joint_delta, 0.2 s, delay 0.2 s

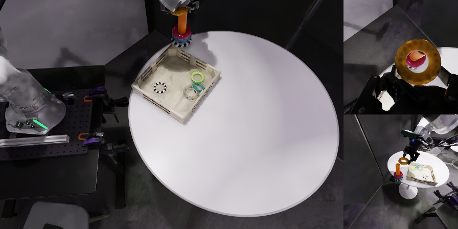R joints 20 19 6 -114 37 140 88, 562 346 223, 1 46 -89, 100 0 2, 86. Camera 469 -437 826, 4 45 -89, 100 -8 0

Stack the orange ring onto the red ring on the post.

R523548497566484492544480
